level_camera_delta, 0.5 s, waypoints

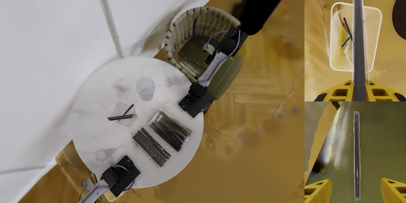R 397 1212 631, -37 91 20, 51 2 86, 56. L -347 1320 -252, -4 98 18, 72 -10 69, 9. Camera 1112, 0 97 25, 100 0 0

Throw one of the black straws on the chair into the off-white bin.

R501500501500500500501 L533557481490500496495
